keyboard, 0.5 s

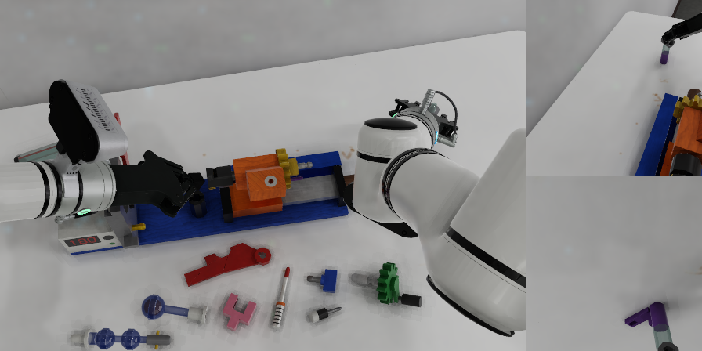R 233 703 456, 37 70 61, -86 0 52, 33. L -88 680 339, 66 66 37, 53 -6 -85, 0. Camera 785, 0 89 46, 100 0 0

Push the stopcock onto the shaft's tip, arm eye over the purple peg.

R> d5 f12 w8
